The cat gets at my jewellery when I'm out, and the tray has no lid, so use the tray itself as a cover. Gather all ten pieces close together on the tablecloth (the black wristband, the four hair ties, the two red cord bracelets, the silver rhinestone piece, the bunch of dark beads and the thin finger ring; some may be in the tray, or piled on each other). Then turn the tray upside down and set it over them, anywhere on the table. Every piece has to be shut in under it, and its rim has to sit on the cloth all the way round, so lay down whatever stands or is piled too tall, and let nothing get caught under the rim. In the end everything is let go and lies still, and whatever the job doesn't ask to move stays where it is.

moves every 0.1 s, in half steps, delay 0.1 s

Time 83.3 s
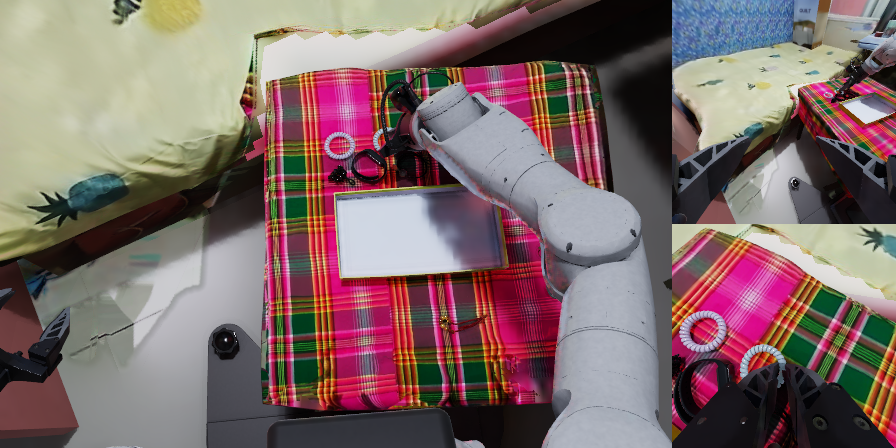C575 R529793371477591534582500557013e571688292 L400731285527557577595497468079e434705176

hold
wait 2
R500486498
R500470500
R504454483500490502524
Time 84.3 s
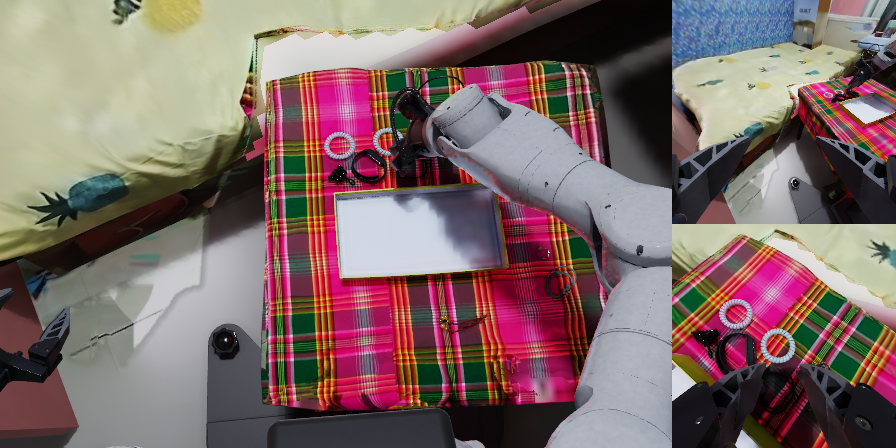C575 R531784362472592529573500568042e586680290 L400731285527557577595497468079e434705176

R514450450502476500500
R510470470500486500500
R503488494
R500496500
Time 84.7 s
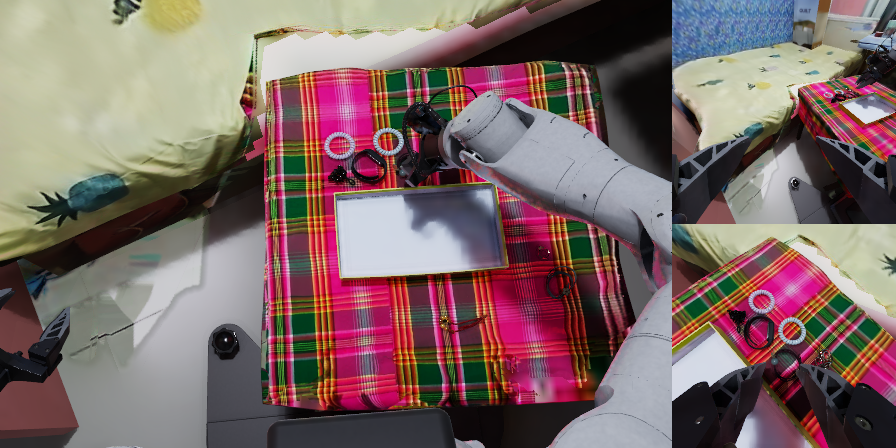C575 R534777354469591526564500577042e595674287 L400731285527557577595497468079e434705176

hold
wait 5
R504500497502498498500e504498499
R515502490505490495500e510488497
R529504476507480491500e519476493
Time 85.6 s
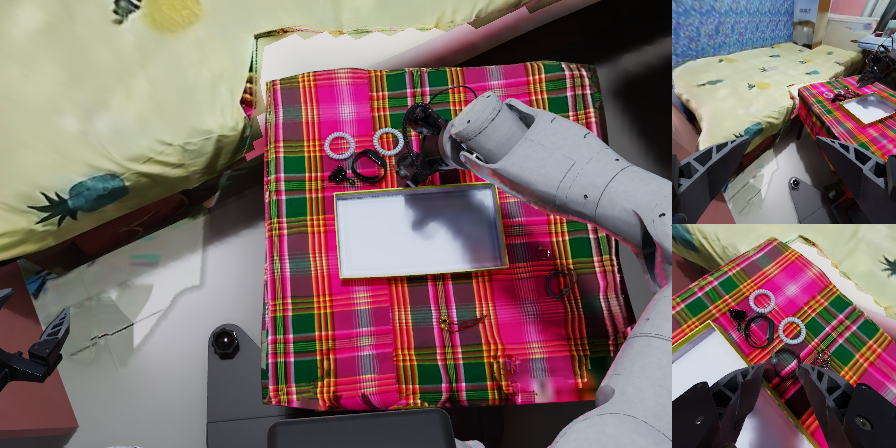C575 R534776353469591526562498578042e596673286 L400731285527557577595497468079e434705176

R545506460508472487500e527466488
R553506443508466485500e534458483
R560510419506462485500e539454477
R559512397503458490500e542452470
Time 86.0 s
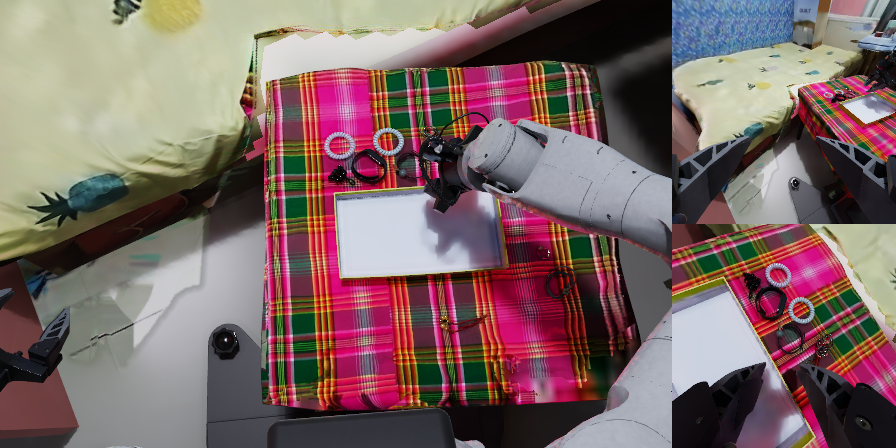C575 R543778344472593526542488590042e602666283 L400731285527557577595497468079e434705176

R556512374495458495500e542454464
R548510358492462497500e541456460
R535504350488464502500e539462457
R516498349487466508500e535468457
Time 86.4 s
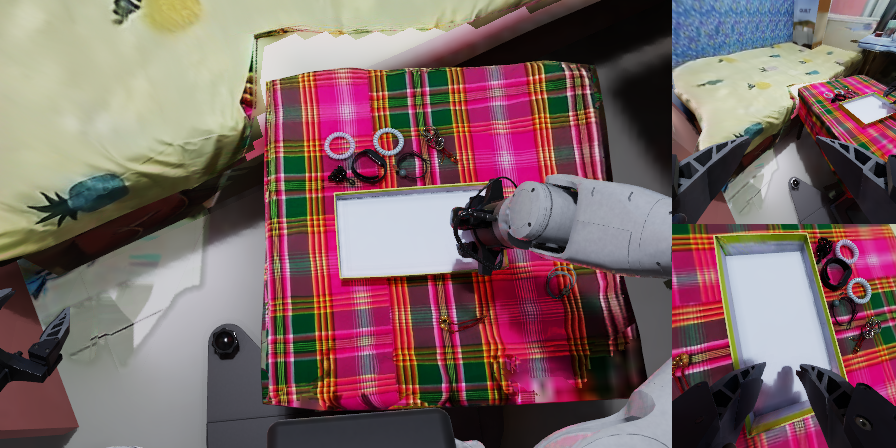C575 R554781317469594514512489599042e610657276 L400731285527557577595497468079e434705176

R504492360487472512500e529476460
R496490377487480512500e524482465
R492488408489486510500e516488472
R493490444493492507500e510494483
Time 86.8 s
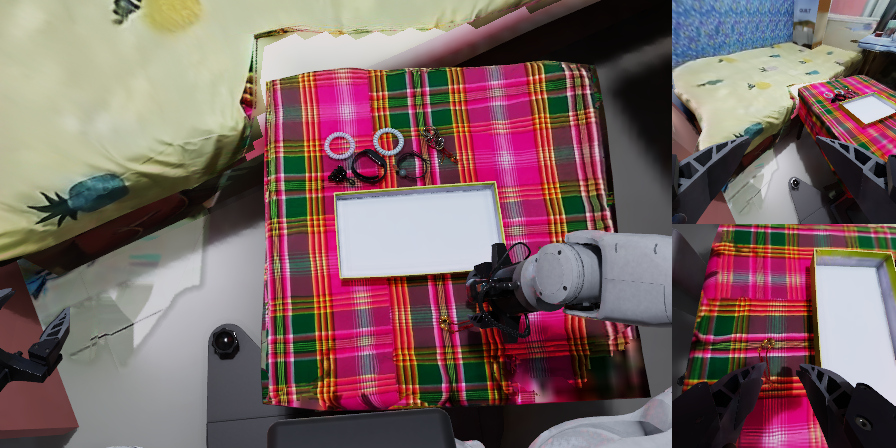C575 R555779289461592499494498600042e616653269 L400731285527557577595497468079e434705176

R495496480e503498494
hold
hold
hold
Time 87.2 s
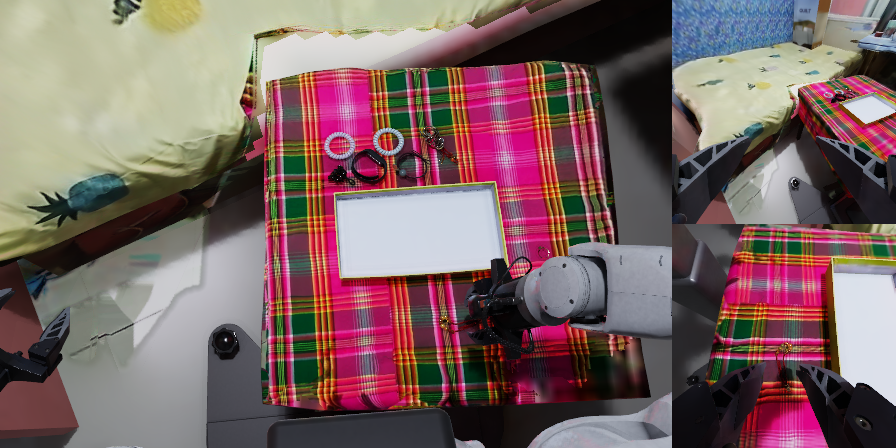C575 R554779285459591496491500600042e616652267 L400731285527557577595497468079e434705176

hold
R494510501
R490522499
R492528497
R491528495
R489528495
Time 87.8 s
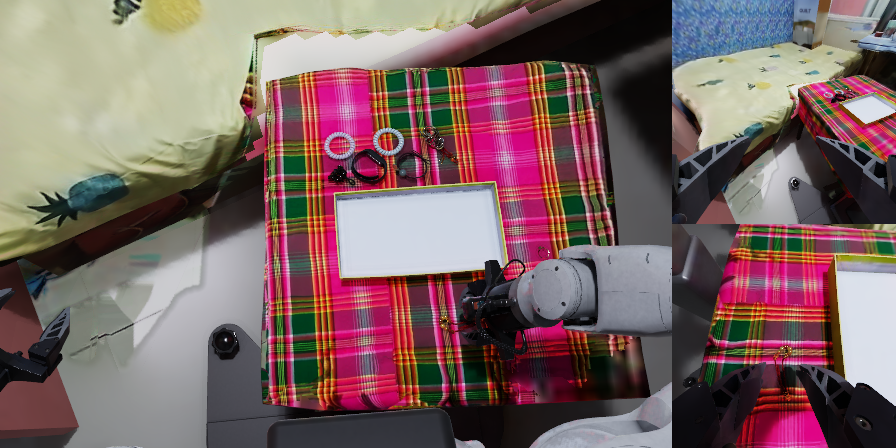C575 R552783285459591497491500600042e614655271 L400731285527557577595497468079e434705176

R489528495
R491530495
R492530497
R490528497
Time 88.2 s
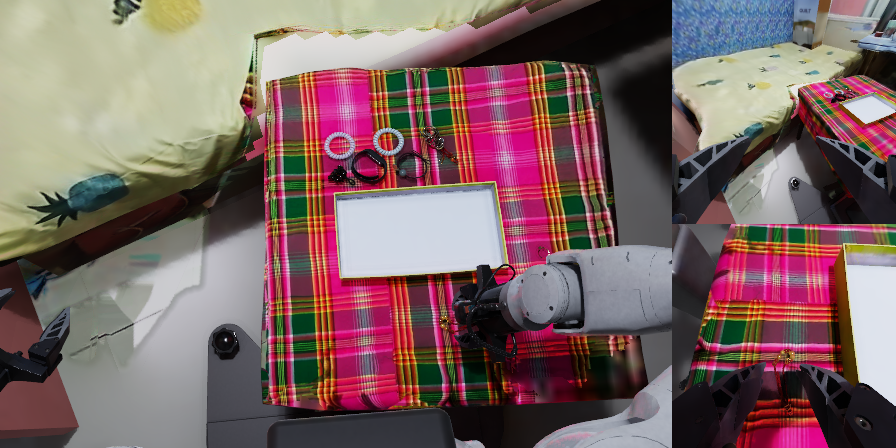C575 R550788284459591497491500600042e611659275 L400731285527557577595497468079e434705176

R490526497
R490524497
R494518497
R494514499
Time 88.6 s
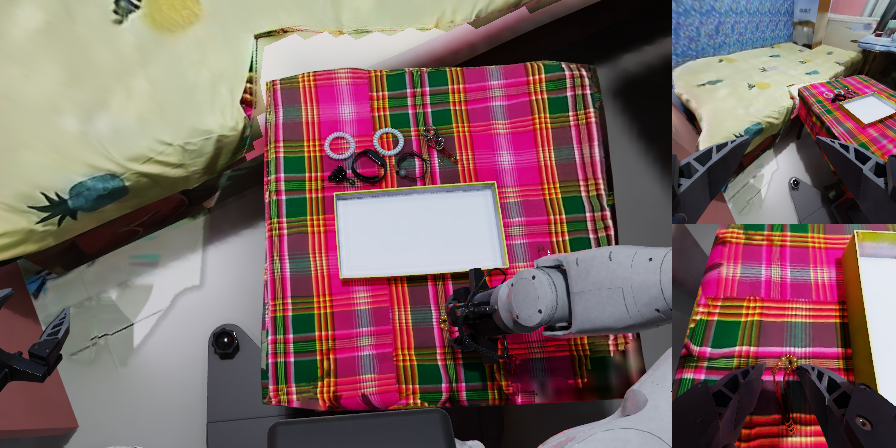C575 R548793284459591496491500600042e608662278 L400731285527557577595497468079e434705176

R496508501500500500460
R498502500500500500460
R500500502500500500474
R500500502500500500482
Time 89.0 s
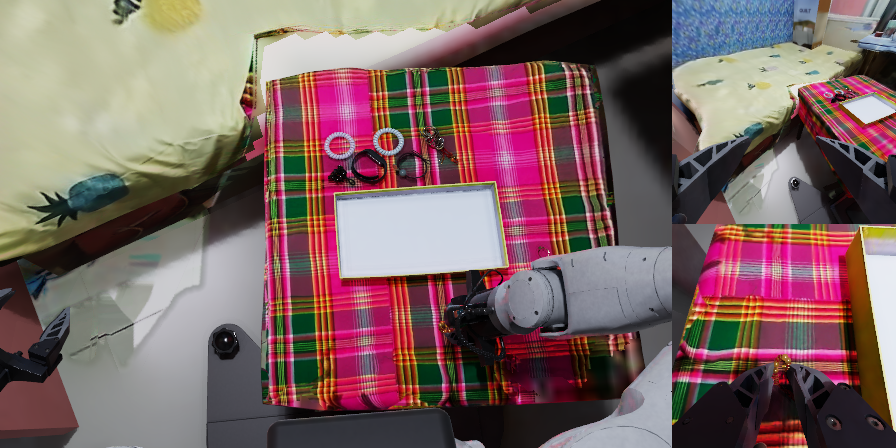C575 R547794284459591496491500600019e607663279 L400731285527557577595497468079e434705176

R500500502500500500482
R500500502500500500482
R500486502
R500470502
R496452533500512500490
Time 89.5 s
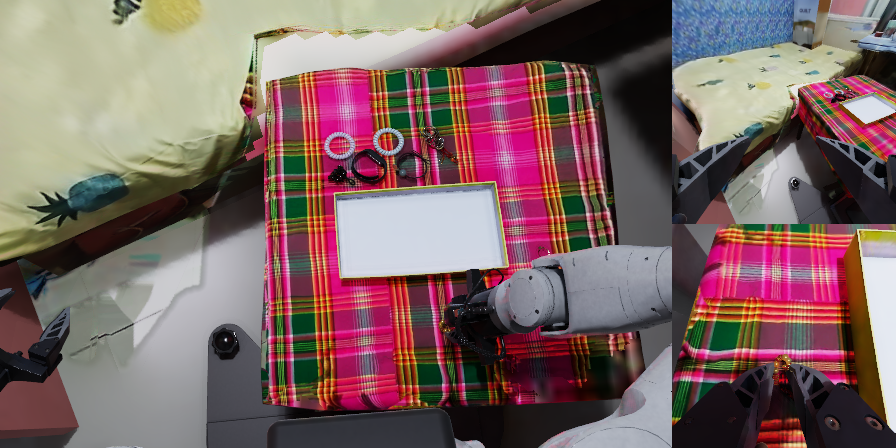C575 R547792284459591496491500600019e608662278 L400731285527557577595497468079e434705176

R492442564500524500490
R489436582504528499490
R489436582504528499490
R486434580502528502490
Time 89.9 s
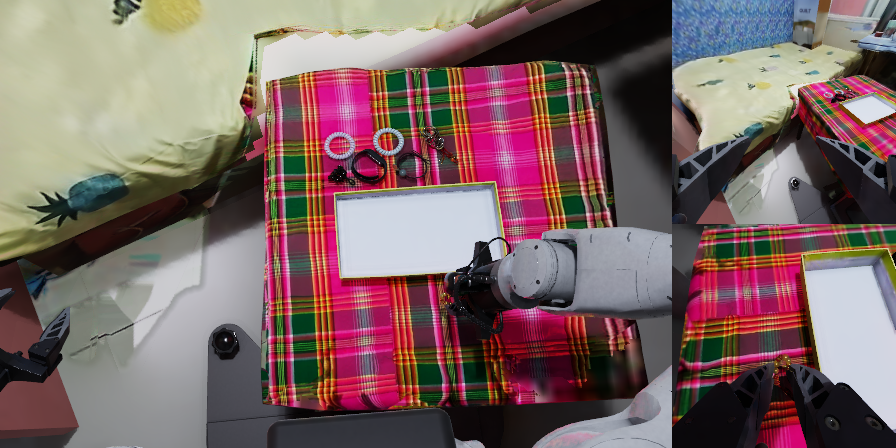C575 R547782295460592502508501600019e611656275 L400731285527557577595497468079e434705176

R487434582502528502490
R490460550502516502490
R494486517
hold
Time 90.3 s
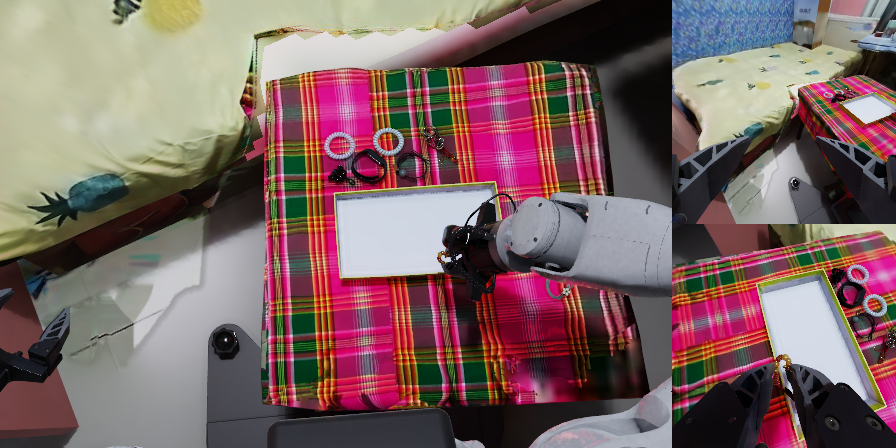C575 R545772308460591509523500597018e613653273 L400731285527557577595497468079e434705176

hold
R503502504e498500502
R513510522499504496490e491502511
R525520549499510492490e483506522
R530524573500514488490e472510534
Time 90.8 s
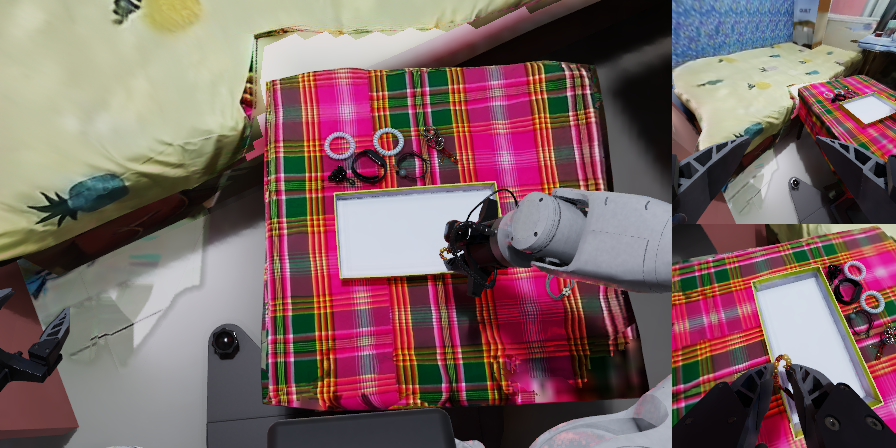C575 R546773311462592510525500597018e611653275 L400731285527557577595497468079e434705176

R530528591500518488490e463516541
R522528604503520490490e456522546
R513526613503522492490e450526547
R499520617503524496490e444532548
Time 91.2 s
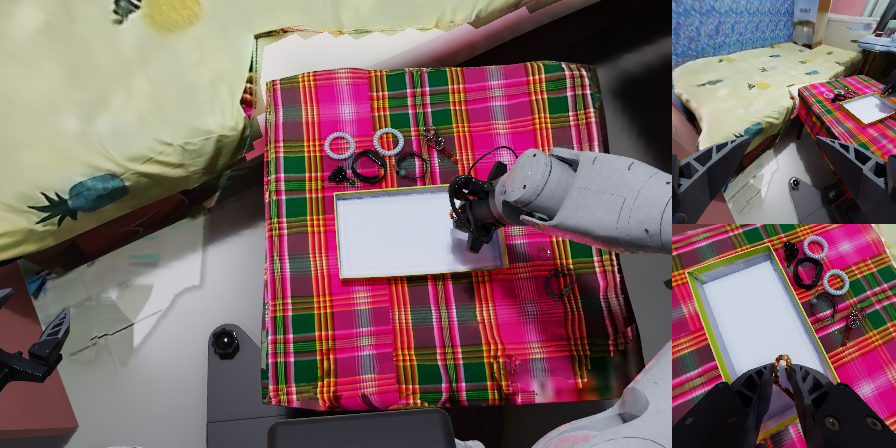C575 R552778330471594515539497592018e604656283 L400731285527557577595497468079e434705176

R485516617504526497490e439536544
R472514609502526502490e437540539
R461510598503526508490e438540532
R457508584503524508490e443540526
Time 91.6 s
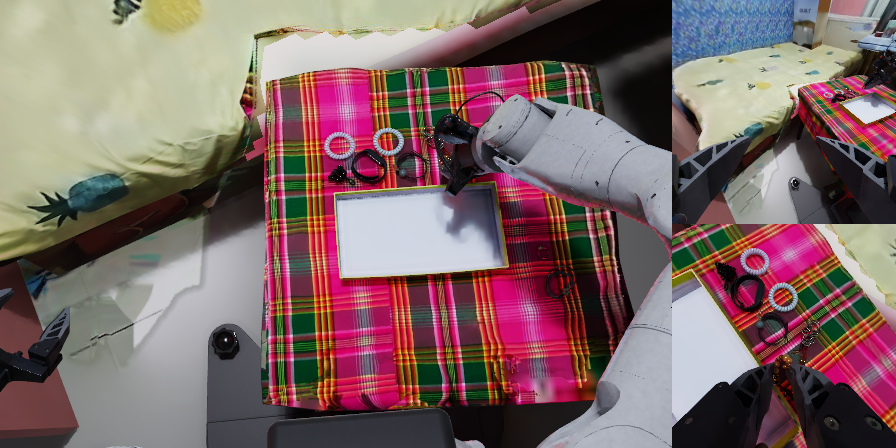C575 R548781354474594522556496583018e591663291 L400731285527557577595497468079e434705176

R457506568501522508490e446536519
R459504554501518510490e455530514
R471504538501514508490e467524508
R481504521501508504490e480516505
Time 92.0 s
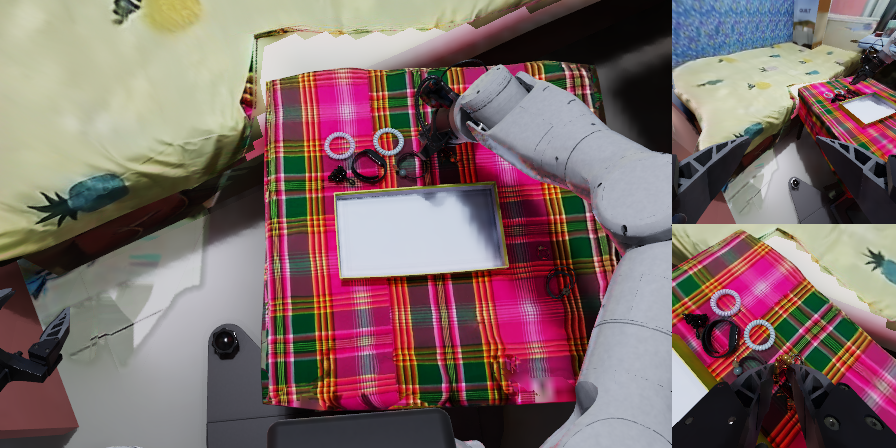C575 R539781368471592528568499573018e582670295 L400731285527557577595497468079e434705176

R493504505e492506501
R498502500
hold
hold
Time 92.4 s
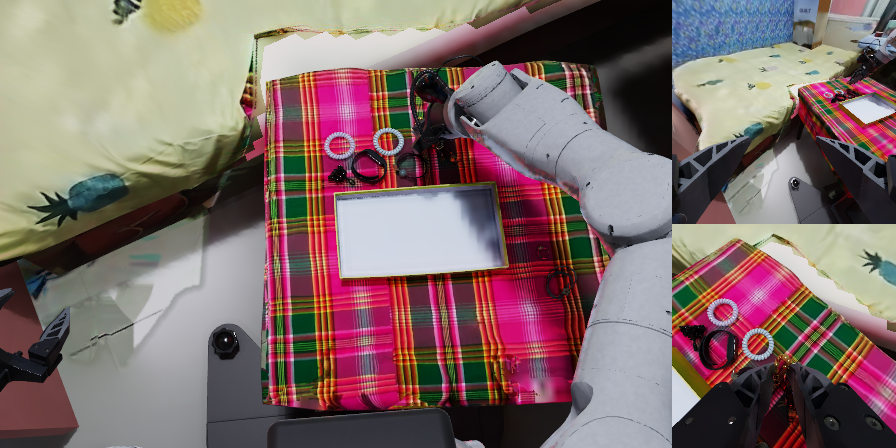C575 R538781369471591528569500572018e579671296 L400731285527557577595497468079e434705176

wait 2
R502510500
R500520500
R499530496
R499532496
R501534496
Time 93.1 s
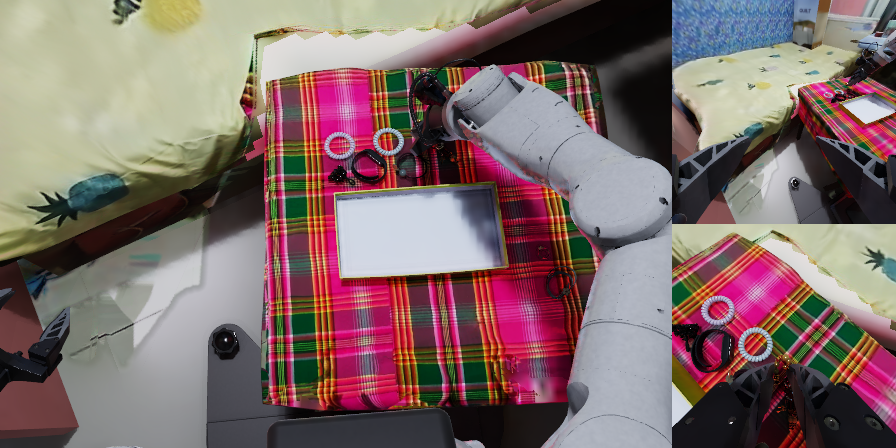C575 R537785370471591529570500572018e577674296 L400731285527557577595497468079e434705176

R502530498
R501526496
R502518498
R502514498
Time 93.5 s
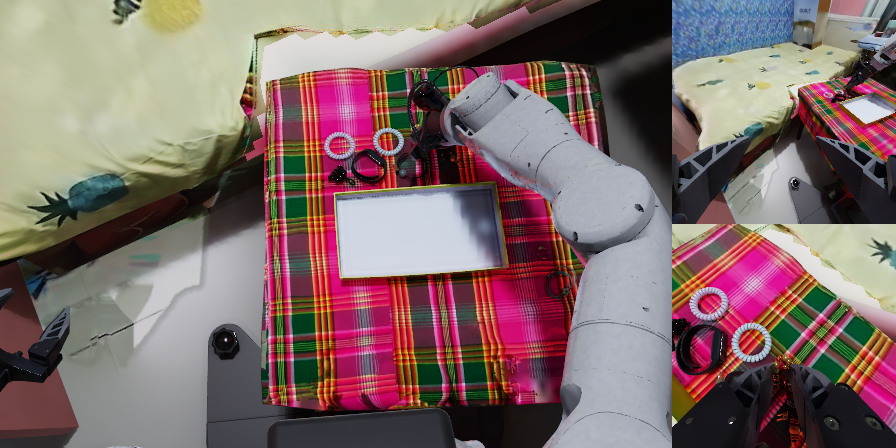C575 R538790370471591529570500572018e574678295 L400731285527557577595497468079e434705176

R502508498500500500514
R502504498500500500513
R502502498500500500510
hold
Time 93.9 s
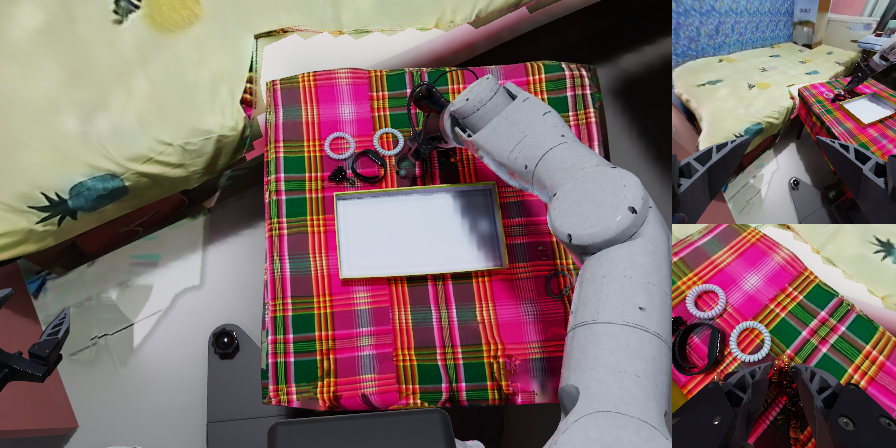C575 R538791370471591529570500572029e574679295 L400731285527557577595497468079e434705176

hold
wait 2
R500476500
R500450500
R520434485496510499505
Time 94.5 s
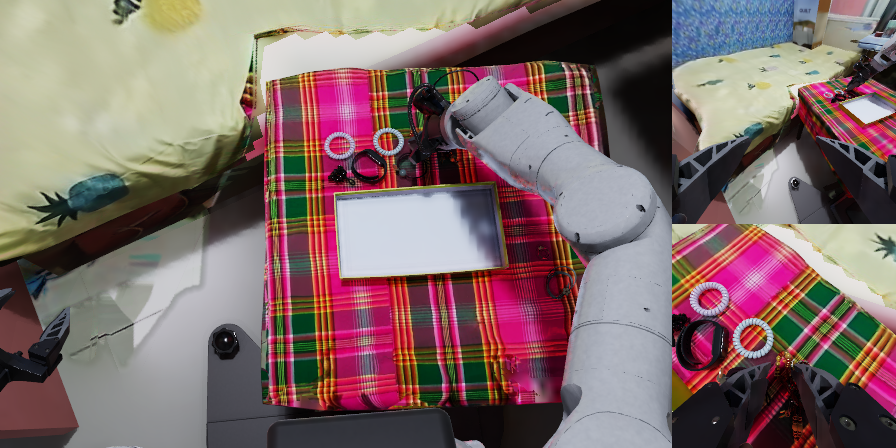C575 R538789368471592528570500572030e577677295 L400731285527557577595497468079e434705176

R540434464492520497505
R547434456490524499500
R543432456490524499500
R545434456490524497500
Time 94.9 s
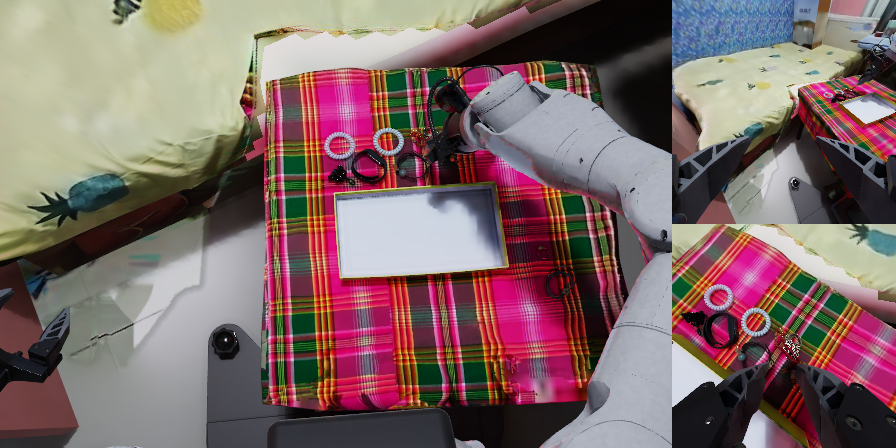C575 R547777360478594525580502560035e590666292 L400731285527557577595497468079e434705176

R544434454492524497500
R544434454492522499500
R542434454490522499500
R525458478496514499500
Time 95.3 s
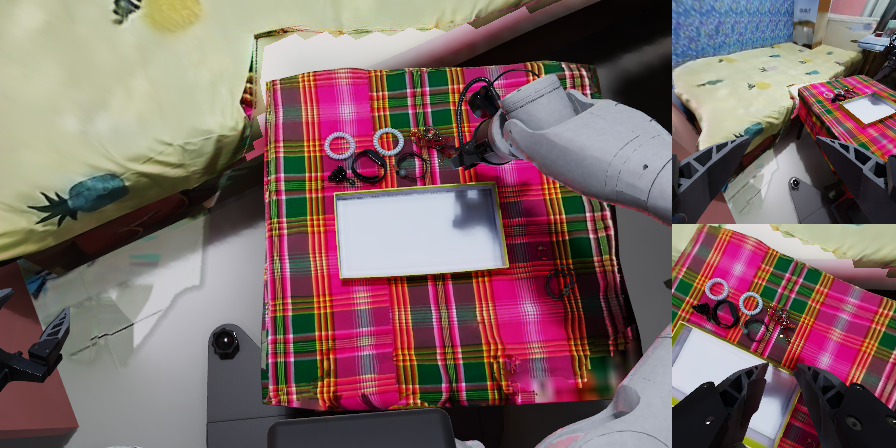C575 R557766349485597521589504545035e602658284 L400731285527557577595497468079e434705176

R502482500
R496496501
R498496502
R498496502
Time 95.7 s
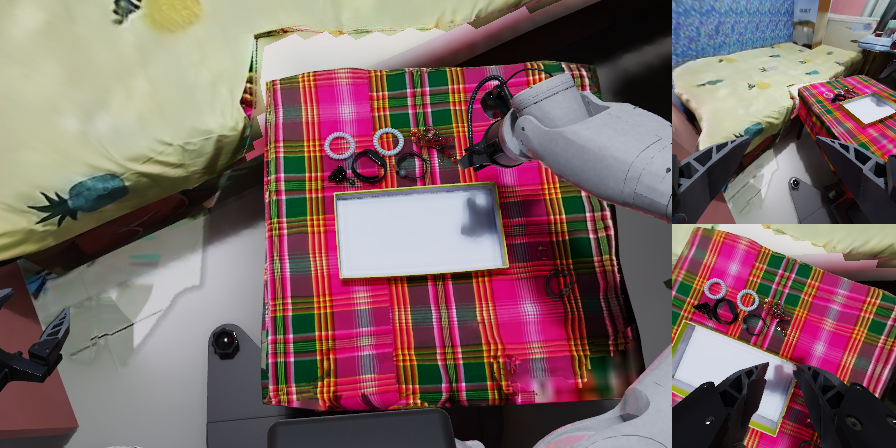C575 R559762348486597520591504542035e606656281 L400731285527557577595497468079e434705176

R499496504
R498496502
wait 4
R497510506500494502493
R494518515502488502493
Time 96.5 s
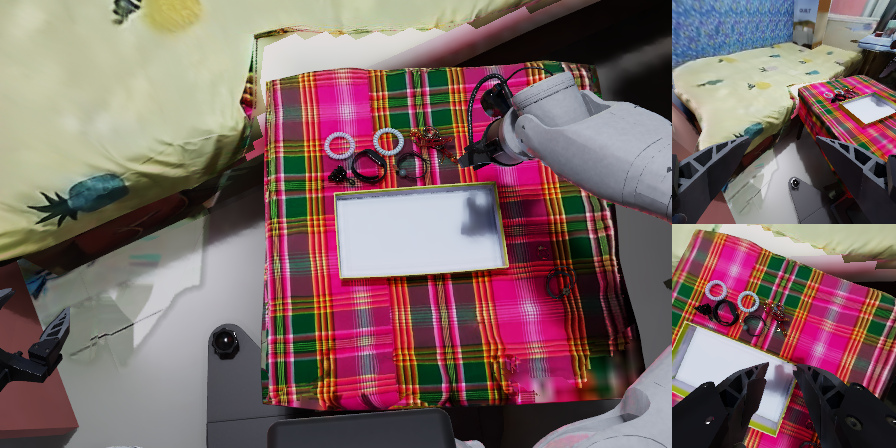C575 R559762348485597521590505543033e605656281 L400731285527557577595497468079e434705176

R496526517504488499500
R497522508502492500500
R499522508500492500500
R498526514502490500500
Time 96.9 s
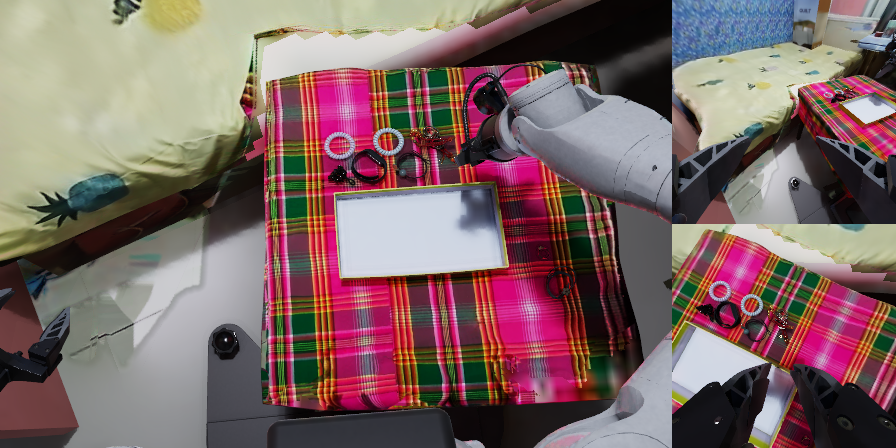C575 R557765352482596522587505549028e603657284 L400731285527557577595497468079e434705176

R498528514504488499500
R496528513502488500500
R498528514502488500500
R499522510502492498500
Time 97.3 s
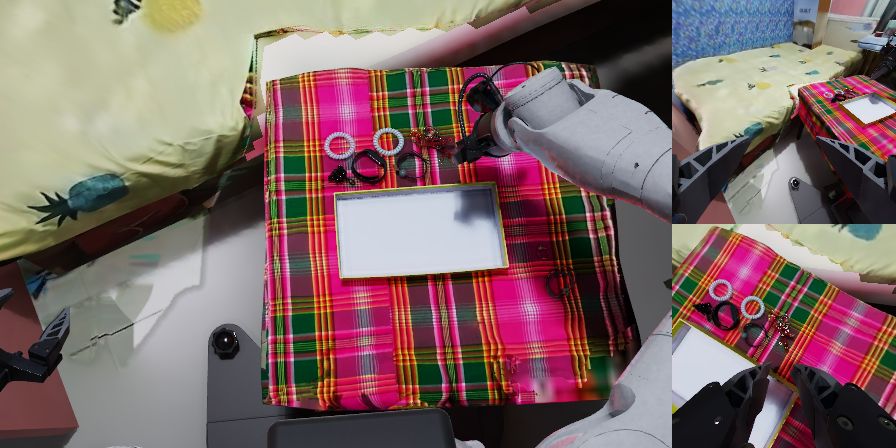C575 R555769355479595523582504557028e599659287 L400731285527557577595497468079e434705176

R501522508502492498500
R496524513502488500500
R498528512502488500500
R498528514504488499500
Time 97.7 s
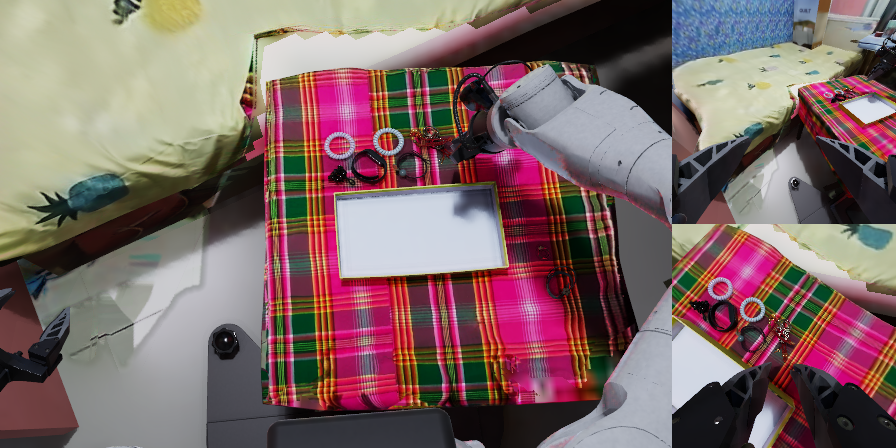C575 R554773358477595523578503563028e596662289 L400731285527557577595497468079e434705176

R498530512502488500500
R499522508500492500500
R499522508502492500500
R498524512504488499500
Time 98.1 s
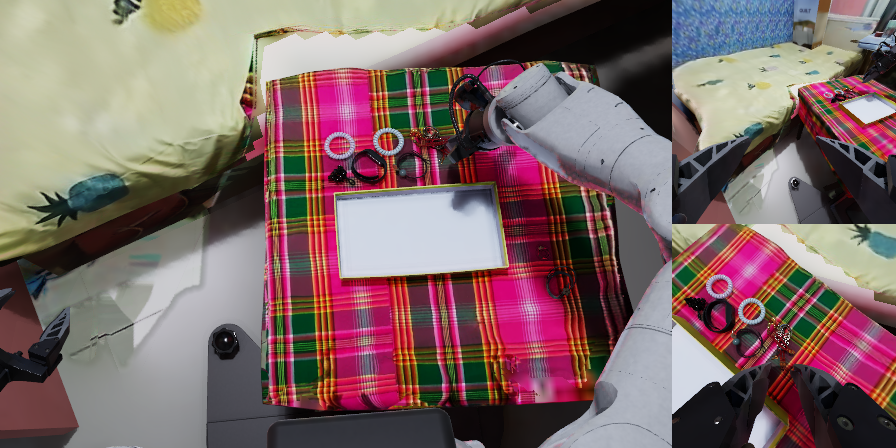C575 R553776361475594523573503569028e592665291 L400731285527557577595497468079e434705176

R498528512502486500500
R498528514502488500500
R498528514504488497500
R495530511502490498500
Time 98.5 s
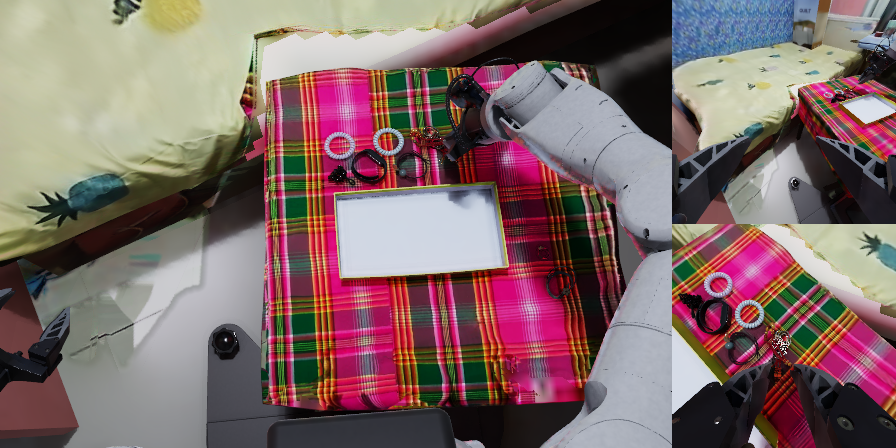C575 R551780365472593523566501575028e587669293 L400731285527557577595497468079e434705176

R495530511502492500500
R497528508502492500500
R497530504
R495530505
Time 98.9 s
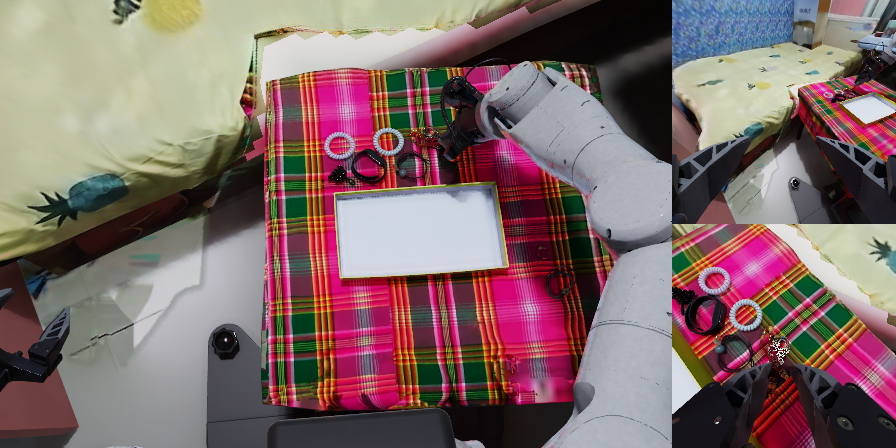C575 R550785368470592523562500579028e581673294 L400731285527557577595497468079e434705176

R496524501
R499518496
R499516494
R500512486
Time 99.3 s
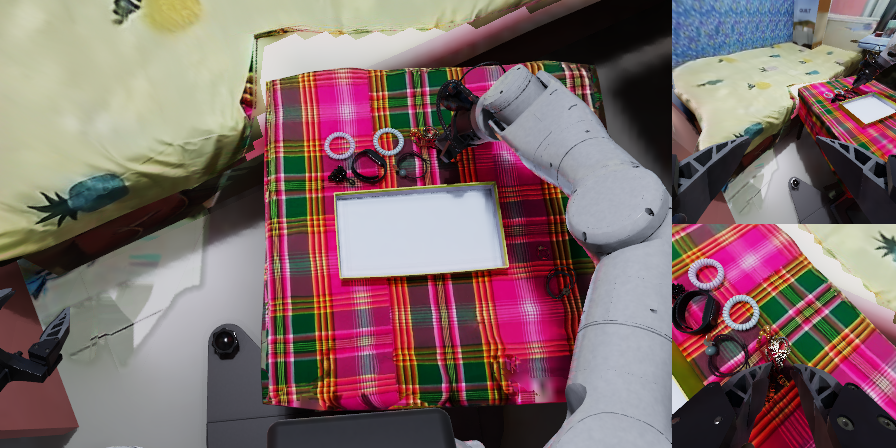C575 R549789368470593523561500579028e578677295 L400731285527557577595497468079e434705176

R499506480
R497502476
R497500476
R494504473
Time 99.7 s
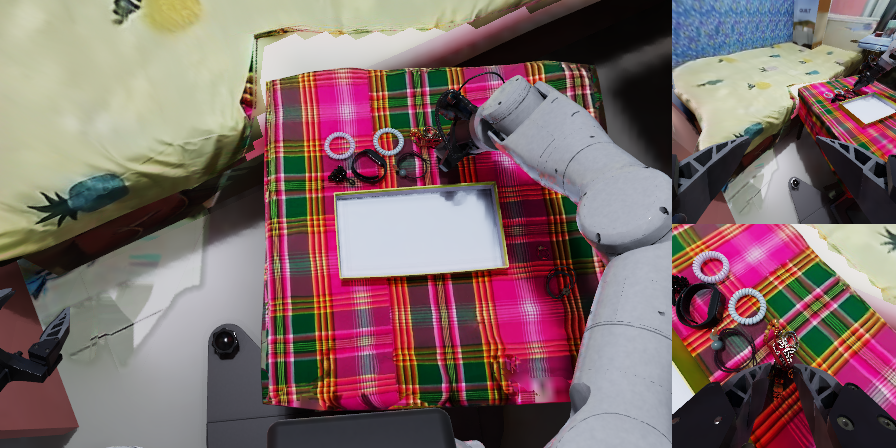C575 R549790364470593523561500579028e581676294 L400731285527557577595497468079e434705176

R492506473
R486506474
R485506478
R492488487
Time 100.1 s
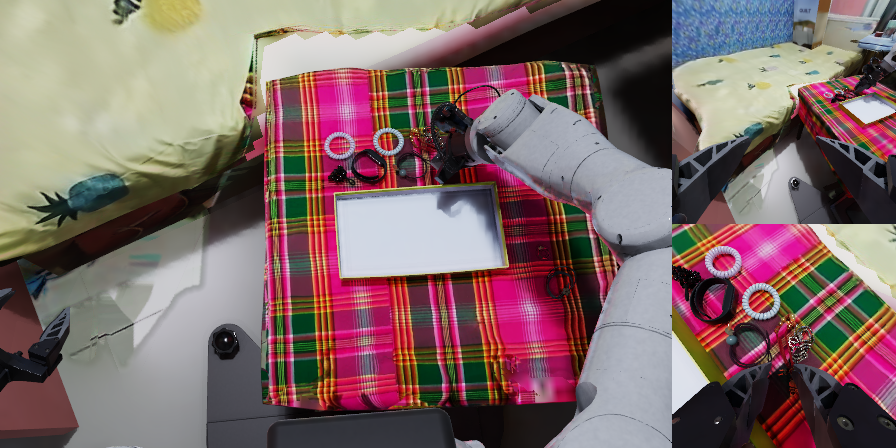C575 R546791359470593523561500579028e584674293 L400731285527557577595497468079e434705176

R499472494
R524452481496512499507
R547442457491522495507
R554436452492526497500
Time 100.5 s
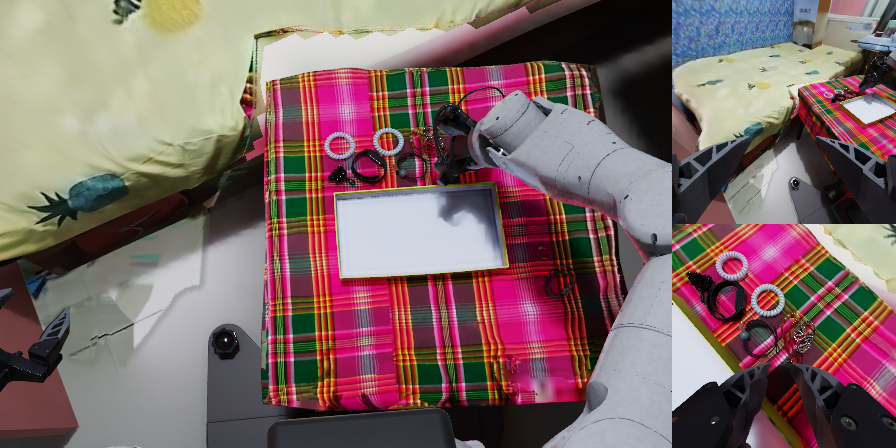C575 R549785355473594522566501575032e591668291 L400731285527557577595497468079e434705176

R550434453492526497500
R550436451492526497500
R548434451492526499500
R529460472496514499500
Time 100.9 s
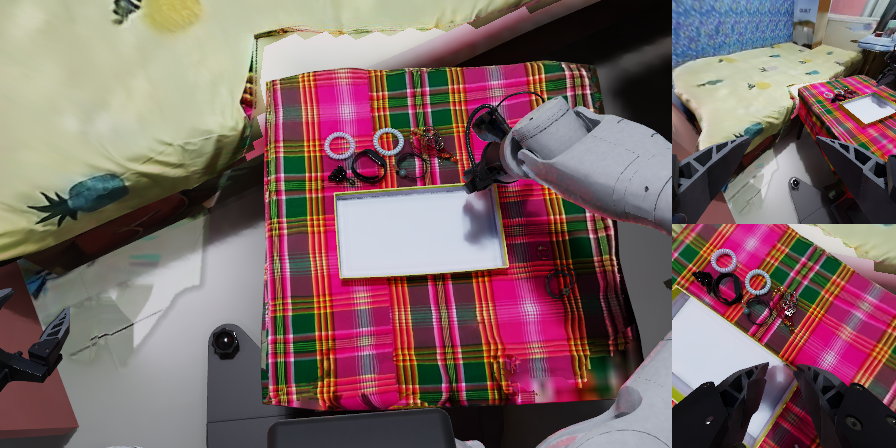C575 R561772344481596520580504560034e604659282 L400731285527557577595497468079e434705176

R506486497
hold
hold
hold
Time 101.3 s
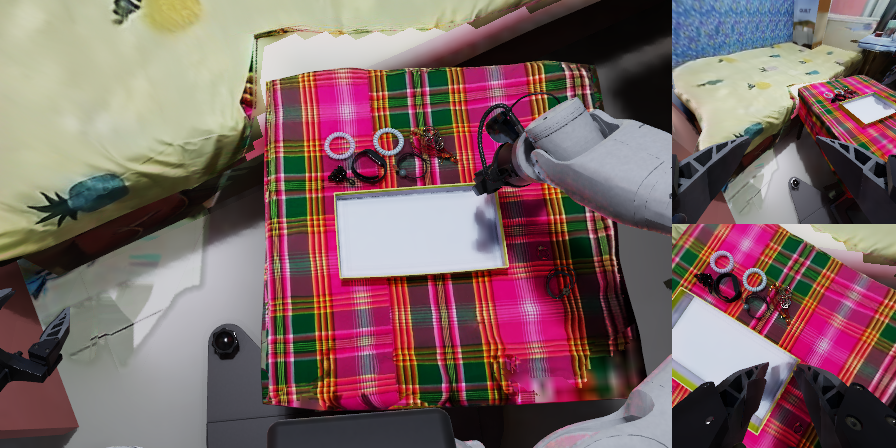C575 R563769342482596520582504557034e608657278 L400731285527557577595497468079e434705176

hold
R506506497498504500500e502504498
R519518489496516501500e507510491
R541536474492534501500e514520484
R559552458488546498500e519528475
R575560442483552494500e520532471
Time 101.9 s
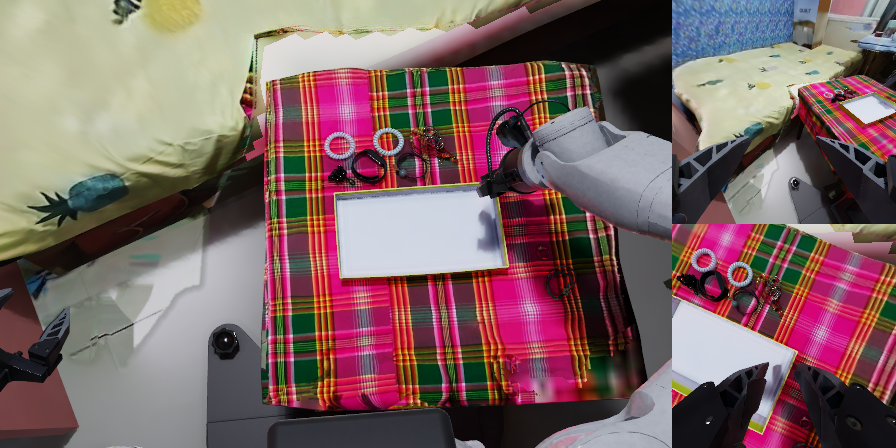C575 R568773339485597519591506542034e610659276 L400731285527557577595497468079e434705176

R581562425479554493500e520530469
R585558414477552491500e520526467
R575548413477546491500e518522469
R561536425481536490500e513516476
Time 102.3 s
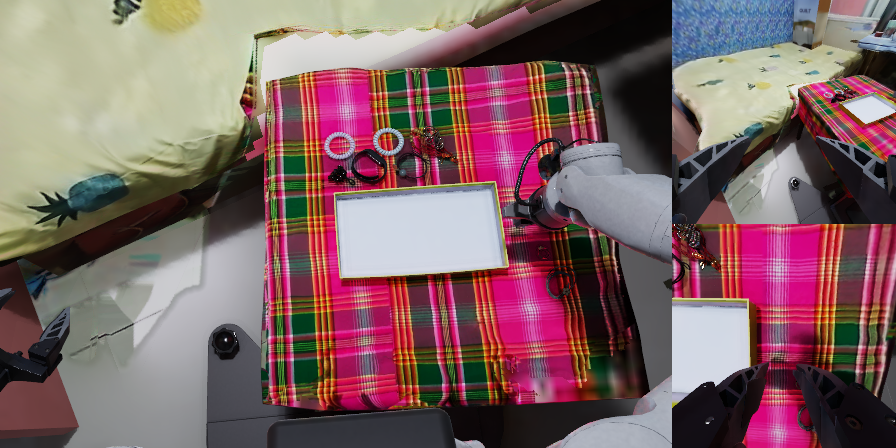C575 R584785324496600507600504504034e613665271 L400731285527557577595497468079e434705176

R536522451487522494500e508510485
R515510480494508499500e503506494
R505502495
R504500499
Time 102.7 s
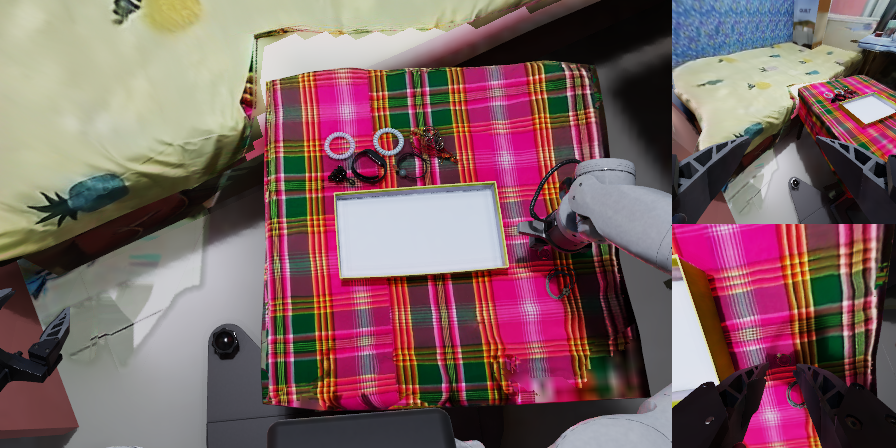C575 R590788316500600500600500490034e615667268 L400731285527557577595497468079e434705176

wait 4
R502504500
R502508500
R500508500
R498508500
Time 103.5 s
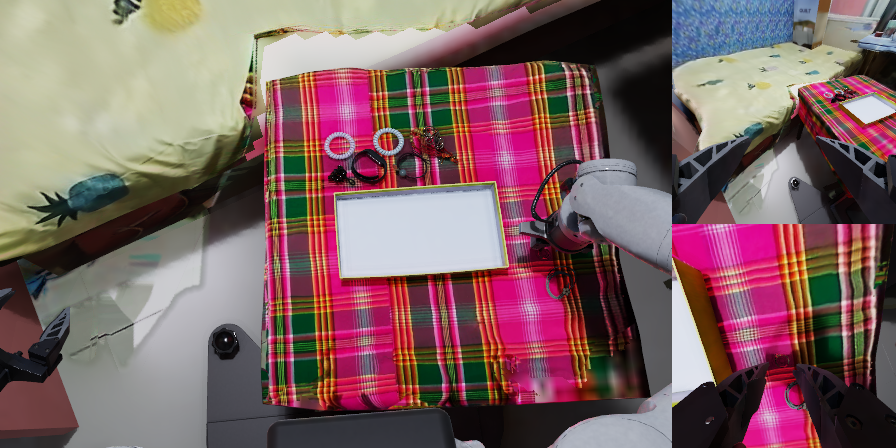C575 R591789316500600500599500490034e615667268 L400731285527557577595497468079e434705176

R498510500
R500510500
R500508498
R500508498
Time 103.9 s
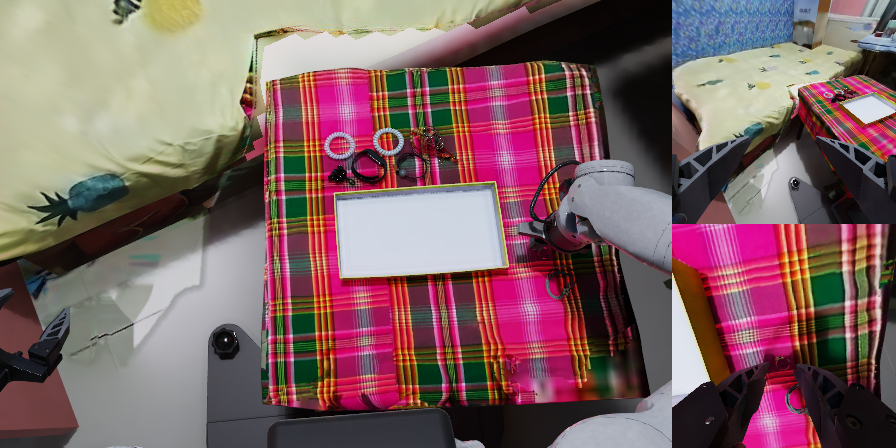C575 R591790316500600500599500490034e614668269 L400731285527557577595497468079e434705176

R500510498
R500510498
R500510498
R500510498
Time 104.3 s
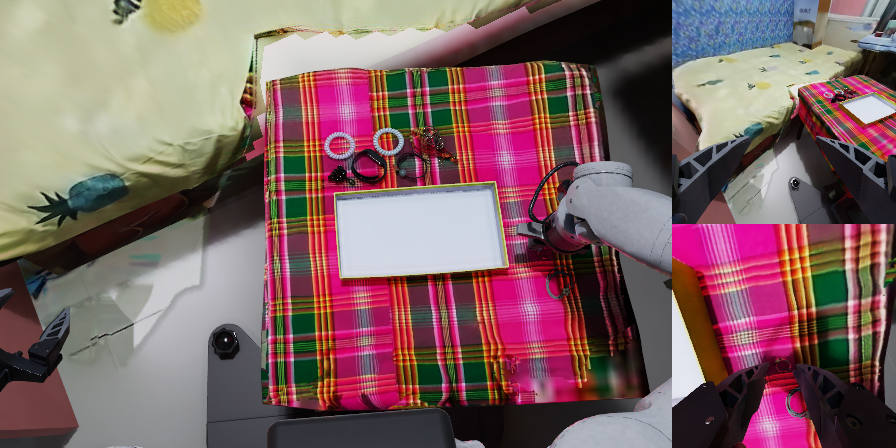C575 R591792316500600500599500490034e614669269 L400731285527557577595497468079e434705176

R502510498
R502510498
R500508498
R500506498
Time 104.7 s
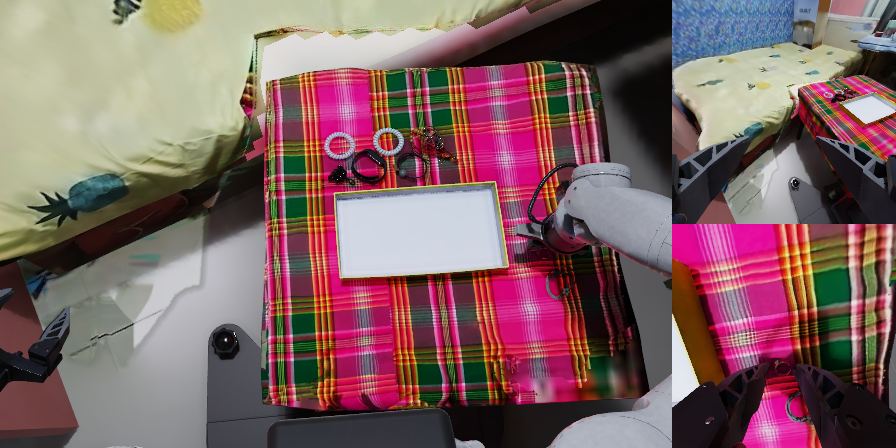C575 R591793316500600500599500490034e613669270 L400731285527557577595497468079e434705176

R500506498
R502506498
R499506496
R500506498
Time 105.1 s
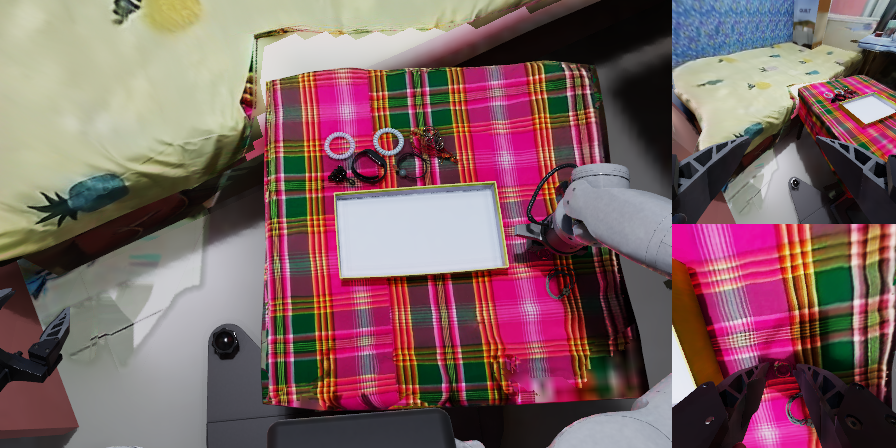C575 R591794316500600500599500490034e613670270 L400731285527557577595497468079e434705176

R500508498
R502508498
R501506496
R500500500
